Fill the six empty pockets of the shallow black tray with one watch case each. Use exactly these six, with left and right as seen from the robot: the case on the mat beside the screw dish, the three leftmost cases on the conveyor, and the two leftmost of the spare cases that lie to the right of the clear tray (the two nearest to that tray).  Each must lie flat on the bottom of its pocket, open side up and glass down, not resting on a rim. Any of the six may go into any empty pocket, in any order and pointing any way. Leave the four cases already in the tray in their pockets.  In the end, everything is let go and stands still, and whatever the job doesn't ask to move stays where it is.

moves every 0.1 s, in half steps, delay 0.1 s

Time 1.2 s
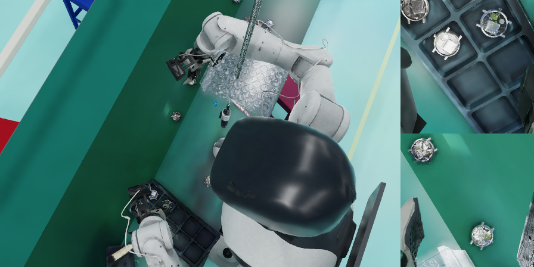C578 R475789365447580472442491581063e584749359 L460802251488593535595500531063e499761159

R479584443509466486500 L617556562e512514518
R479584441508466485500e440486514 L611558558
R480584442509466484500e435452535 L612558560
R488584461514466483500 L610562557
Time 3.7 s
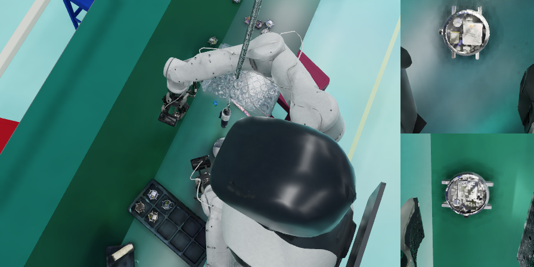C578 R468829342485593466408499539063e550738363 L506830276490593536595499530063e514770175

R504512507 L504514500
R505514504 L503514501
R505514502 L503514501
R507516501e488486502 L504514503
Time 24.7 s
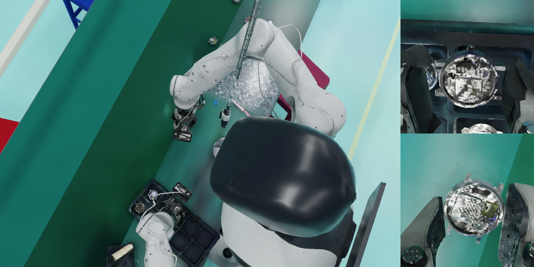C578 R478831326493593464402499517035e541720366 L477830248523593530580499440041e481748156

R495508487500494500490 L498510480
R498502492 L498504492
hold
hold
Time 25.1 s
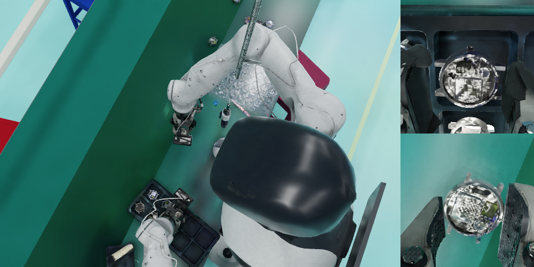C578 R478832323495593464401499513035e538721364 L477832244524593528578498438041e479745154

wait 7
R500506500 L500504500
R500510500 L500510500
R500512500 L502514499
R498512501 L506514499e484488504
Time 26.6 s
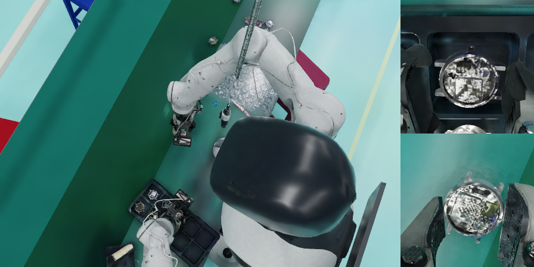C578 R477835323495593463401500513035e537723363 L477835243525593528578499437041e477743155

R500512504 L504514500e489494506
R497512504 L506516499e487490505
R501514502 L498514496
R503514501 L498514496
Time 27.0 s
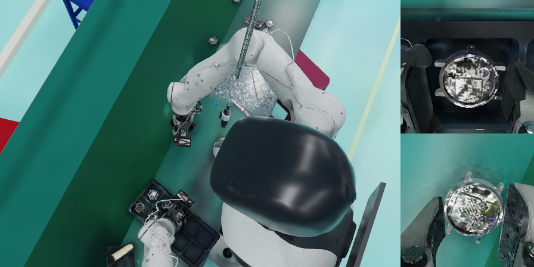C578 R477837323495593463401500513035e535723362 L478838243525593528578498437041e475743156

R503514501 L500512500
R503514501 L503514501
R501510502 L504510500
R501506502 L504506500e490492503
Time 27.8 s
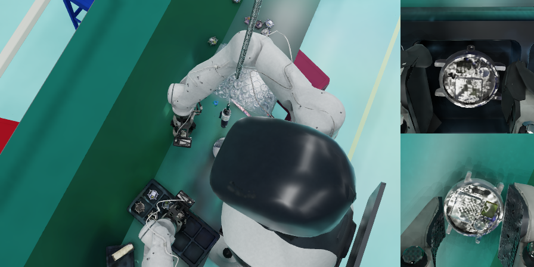C578 R477840323495593463401500513035e534725361 L478841242525593528578499437041e474742157

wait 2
R500500500500500500525 L500500500500500500514
R500500500500500500525 L500500500500500500507
R500500500500500500518
hold
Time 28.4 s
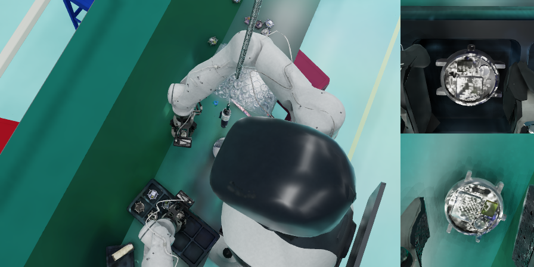C578 R477840323495593463401500513057e534725361 L478841242525593528578498437043e474742157

hold
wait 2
R500474500 L500476500
R500450500 L500450500
R500440513501514502500 L499446510501498502500
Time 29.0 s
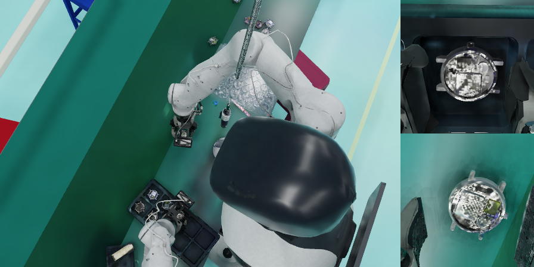C578 R478838323495593464401500513059e536723362 L478838242525593528578498438046e474741156

R503444526501526502500 L497454520503496501500
R511448551500538500500 L499456537503492501500
R514446568498548501500 L498454551501490502500
R518456588499554503500 L501460570503490501500
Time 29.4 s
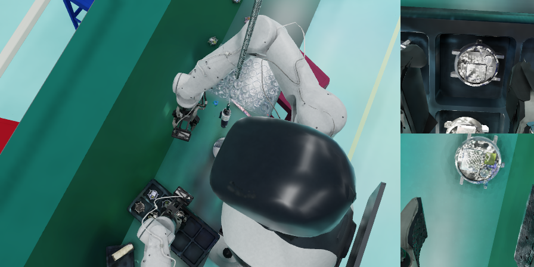C578 R480827330488593466406500534059e545717368 L478829246523593529581498442047e473739156

R521466593501554502500 L501468577503488501500
R525480598500556500500 L500480580503486501500
R527486597498556501500e585504513 L499486582503488501500
R529492600500556500500e581510506 L501492581501488502500
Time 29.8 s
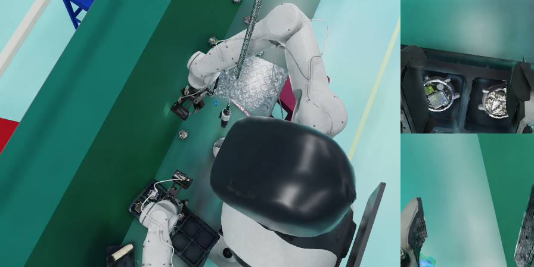C578 R484822350475593473426499568059e561713373 L479824261520593531587498450047e471744165

R528496598500558500500 L501494581501488502500
R528500598500558500500 L503498580502488499500
R530502602500556500500 L500500580502486499500
R532502601500556500500 L500500580501486502500
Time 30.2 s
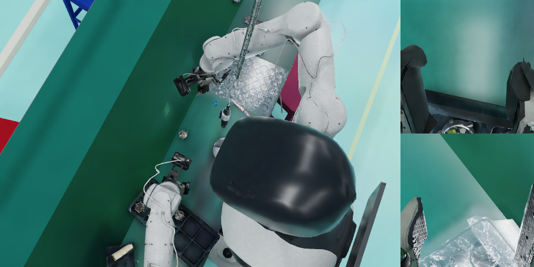C578 R490822371466593486460499592059e574714374 L479824276517593533591498459047e470749178

R532502601500556500500 L501498581501486502500
R529502600500556500500 L501498581502488499500
R530502602500556500500 L500500580502488499500
R530504602500556500500e517512498 L499502578501486502500e523518572
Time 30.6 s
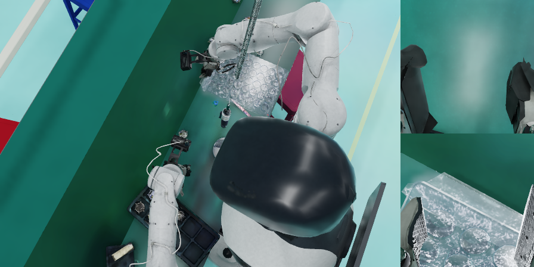C578 R497822391463593500500499600059e579714374 L479824292513593535595498468047e472753192

R532504601500556500500e512516496 L500502580501486502500e526514574
R533508598500558500500 L506506579501486497500
R534510600500558500500 L503508578500486500500
R526512595500552500500 L498508576501486502500
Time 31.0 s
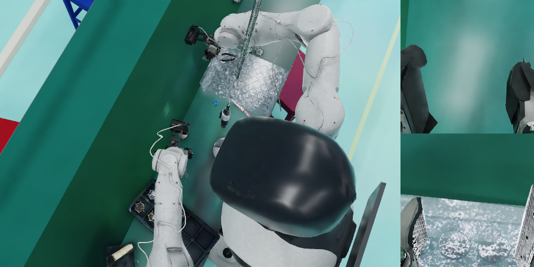C578 R504824412467593515540499591059e580717373 L480826307510593536597499478047e477755207

R524514591500550500500 L501510574500488500500
R520516575500544500500 L498514560500490500500
R517518561500536500500 L499514548501492502500
R508516541500524500500 L497512531501494502500
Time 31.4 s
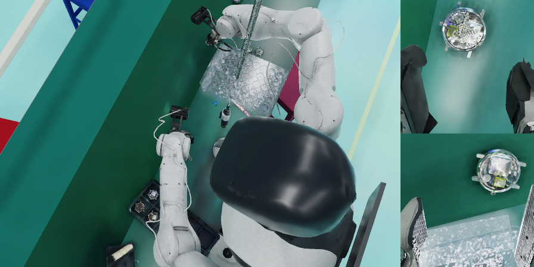C578 R509827428474593526569499573059e575720373 L480828321506593537599499486047e481754220

R505512527500516500500 L499508523500496500500
R501506511501508502500 L498504513
R500500504 L499498507
L499496503
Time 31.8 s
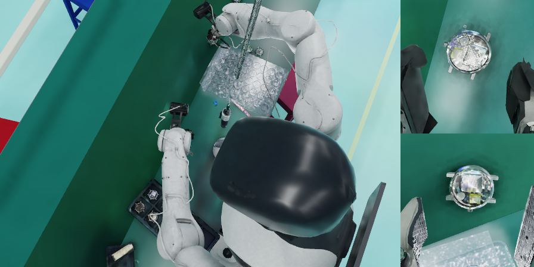C578 R511829433476593529576499565059e572722373 L480830324505593536599499488047e483753225

L499496503
L499496503
hold
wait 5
R499508498 L499508503500500500515
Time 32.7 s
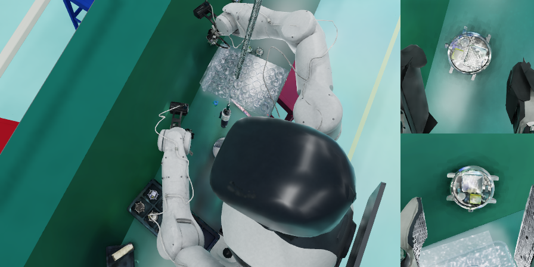C578 R511829433476593529576499565059e572722373 L480830324505593537599499488047e483753225

R499516498 L499516503500500500515
R499526498 L504526503500500500510
R499532498 L505532502
R501536497 L506536499
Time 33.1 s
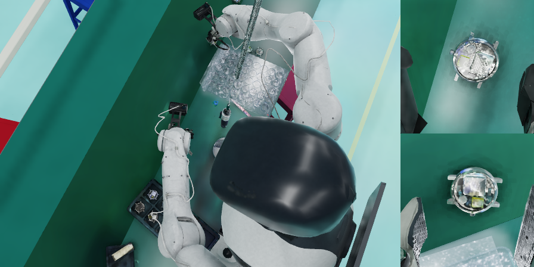C578 R510832433476593528576500565059e570724372 L479833325504593538599500489062e484753226

R502536499 L506538499
R502530499 L508532498
R500524500 L508528498
R500518500 L508520498
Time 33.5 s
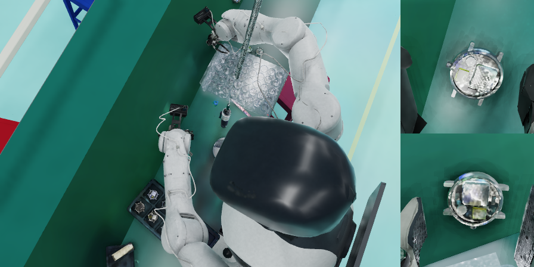C578 R511838432476593528576500565059e567728371 L479839326504593538599500489062e486752228

R500514500 L508516498
R499506503 L508510498
R498502501 L508506498
L506504499
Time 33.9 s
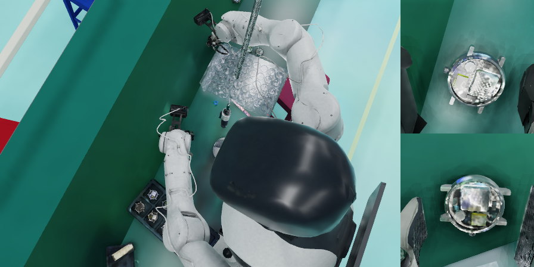C578 R511840433476593528576500565059e565730370 L479841325504593537599500489062e487752230

L506504499
L506502499
L504502500
hold
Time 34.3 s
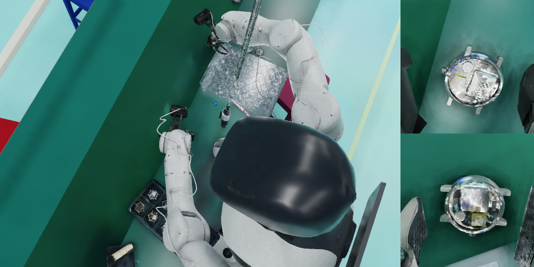C578 R511840433476593528576500565059e565730370 L479841325505593537599499489062e488752230

hold
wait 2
R500500500497500499466 L500500500500500500463
R500500500497500499466 L500500500500500500463
R499500503500500500477 L500500500500500500475
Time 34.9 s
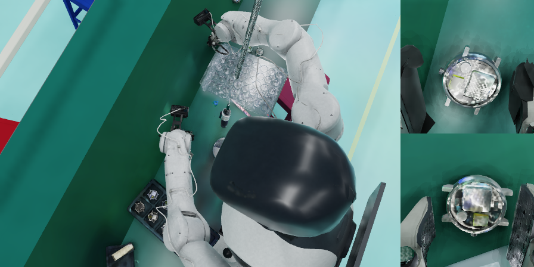C578 R511840432476593528576500565045e565730370 L480841325505593537599499489043e488752230

R500500500500500500484 L500500500500500500491
R500500500500500500484 L500500500500500500491
R500500500500500500484 L500500500500500500491
R501474502 L500476500
R501450502 L500450500
R492438486501488502490 L498440488502504499490
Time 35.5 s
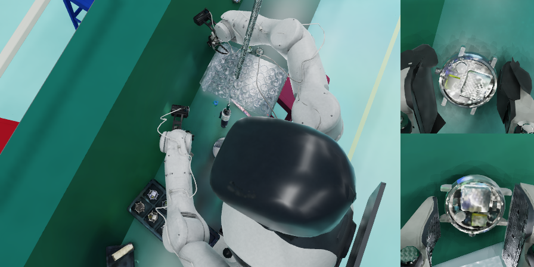C578 R511838432477593528576500565041e567728371 L480839325505593536599499488035e486753228

R485446465500474500490 L496440472503508501490
R478454430498460501490 L495448439501512502490
R471458409499450503490 L499450419502514499490
R468470390498444501490 L499466396502516499490
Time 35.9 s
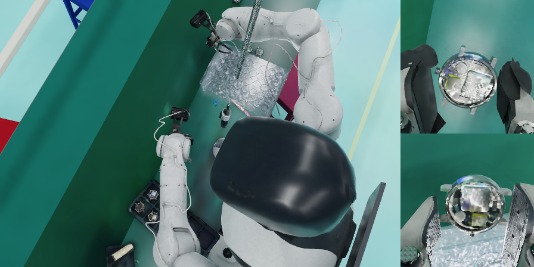C578 R507828423471593522560499580041e575720373 L480828316508593536598499482035e480754216

R465480385500444500490 L501476388503516501490
R465490380500442500490 L502488381500516500490
R466496378498442501490e512506498 L504494382500518500490
R467500379498442501490e504512498 L502498381500518500490e501494388
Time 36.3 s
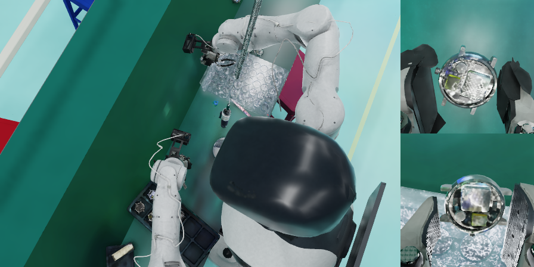C578 R500824400464593509522499598041e580717373 L480824293512593536595499470035e474755193

R468502378497442499490 L503502380500516500490e508488389
R469504376499442498490 L503502383500514500490
R465502376500442500490 L502502381500516500490
R465504376498442501490 L502502381500518500490
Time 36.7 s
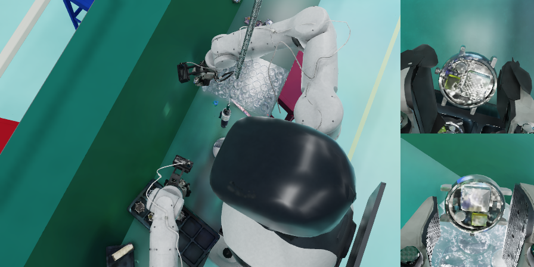C578 R492825375464593493480499598041e578719373 L480825269516593534591499459035e475751171

R464502379498442501490 L501504379498516501490
R465504380500442500490 L502506381498516501490
R464506379500440500490e447532490 L502508378497516499490e527444415
R466512382500442500490e442538486 L503512383497516499490e528444426
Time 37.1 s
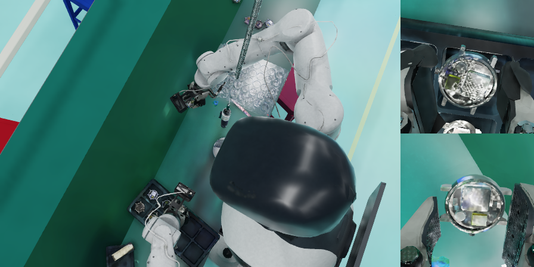C578 R485826351470593479441500581041e568722373 L480826245520593532585500447035e477740152

R469516387498448501490 L502516390500514500490
R477520410500456500490 L501518409500512500490
R479522427500464500490 L503522421497510499490
R488522452500474500490 L501518447497506499490
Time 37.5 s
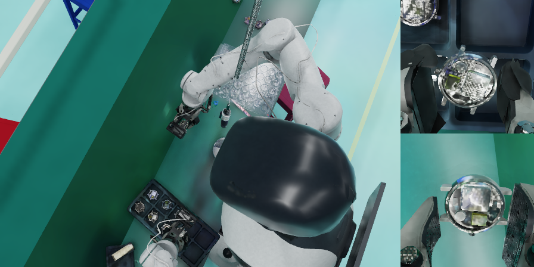C578 R479828330479593470417499555041e557728370 L480829226523593530579500439035e481730141

R493518465500482500490 L501516461
R499512485501492497490 L499508482
R502506495 L500504491
R504502503e506508499
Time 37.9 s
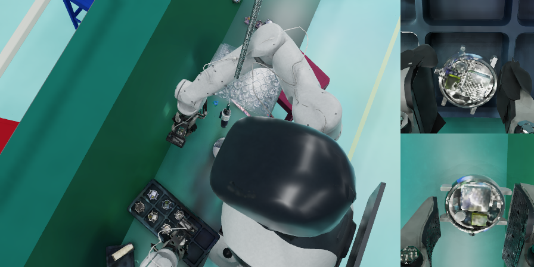C578 R477831323483593467411500546041e551730367 L481831219524593528578499437035e482728138

hold
hold
hold
hold
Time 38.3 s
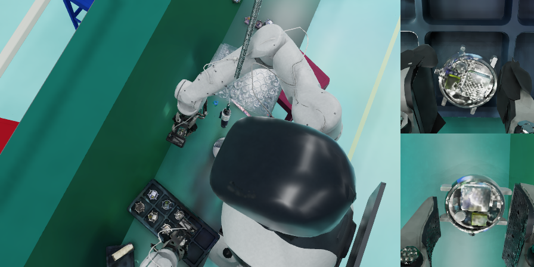C578 R477831323483593467411500546041e552731367 L481831219524593528578499437035e482728138

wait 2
R500504500 L500504500
R500510500 L498510501
R500514500 L498514501
R501516497 L500514500
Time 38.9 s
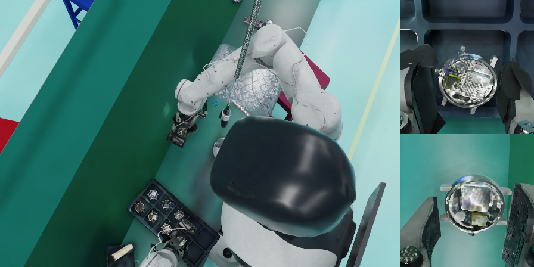C578 R477832324483593468411500546041e552731367 L480833219524593528578499437035e483728138

R501516497 L500514500
R502516499 L500514500
R502516499 L498514501
R502516499 L498514501e489502508
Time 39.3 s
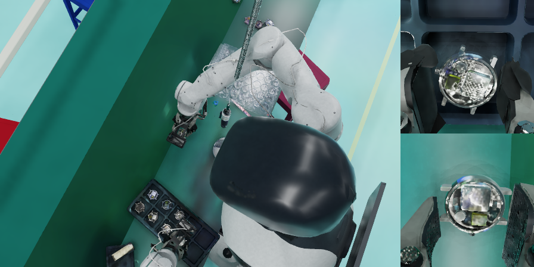C578 R477834324483593467411500546041e551732366 L480835219524593528578499437035e482729139

R502516499 L499514503e489500508
R500516500 L496512502
R502516499 L495512503
R502516499 L495512503
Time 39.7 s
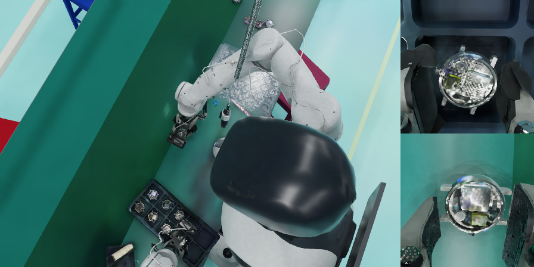C578 R477837324483593467411500546041e550734365 L480838218524593528578499437035e481730140

R502516499 L496512502
R502516499 L496512502
R502510499 L498508501
R502506499 L499504503
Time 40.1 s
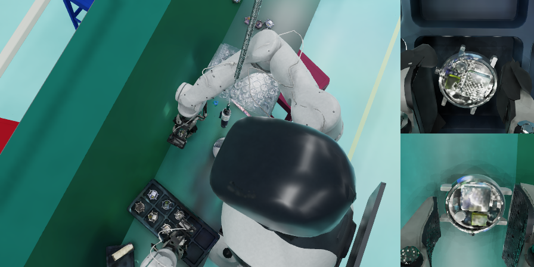C578 R477839324483593467411500546041e550735365 L480840218524593528578499437035e481731141

hold
hold
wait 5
R500500500500500500519 L500500500500502500514
R500500500500500500519 L500500500500502500506
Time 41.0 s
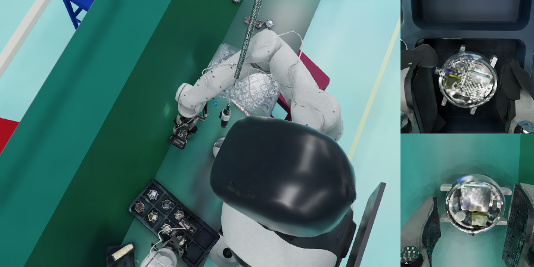C578 R477840324483593467411500546043e549735364 L480841219524593528578499437036e481732141

R500500500500500500515
hold
hold
hold
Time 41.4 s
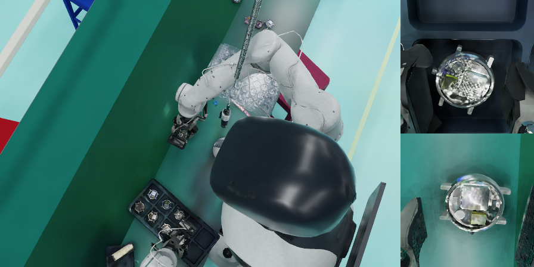C578 R477840324483593467411500546059e550734365 L480841219524593528578499437041e481731141

hold
R500474500 L500474500
R500450500 L500448500
R505438518499504503500 L497442515501494502500
R515440533499508503500 L497448529501486502500
R537446564501512502500 L501452556502480499500
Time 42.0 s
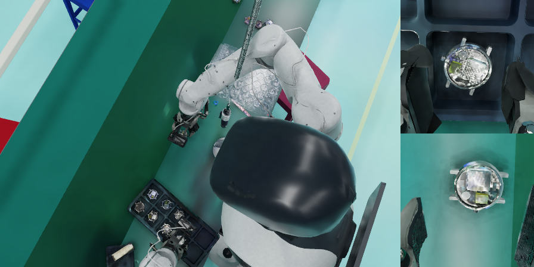C578 R479832325483593468412500548059e554730368 L480832220523593529580499440041e481728140

R548448581501514502500 L500454575500476500500
R559462600500516500500 L501462599503474501500
R562472603500516500500 L503472607503472501500
R566482610501518502500e589478504 L503484610503472501500
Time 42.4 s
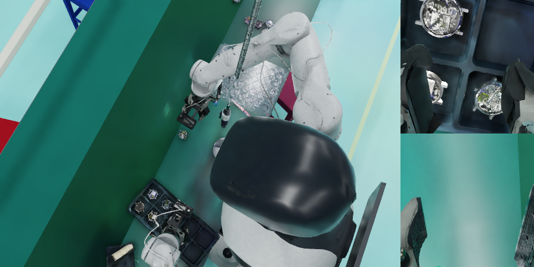C578 R490824342480593469417500556059e569723372 L480825236517593532590498456041e479733145

R569488606501518502500e583482498 L503490612503472501500
R575498605500520500500 L503496610502472499500
R578502606501520497500 L504498609502472499500
R582502606501518497500 L502500608500470500500
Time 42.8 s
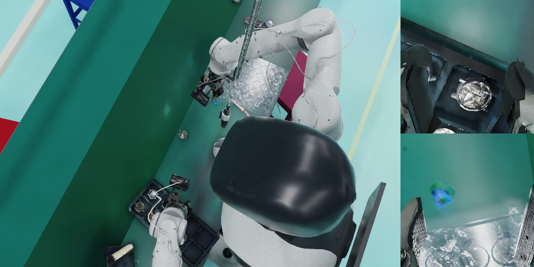C578 R504822363475593472425499566059e585719372 L480823258510593536597499476041e477746159

R585504602500518500500 L503502607500470500500e519564594
R590506599502518499500 L502502608502472499500e523556597
R595506596501518497500 L507504605501470497500
R595504592501518497500 L504506605499470498500
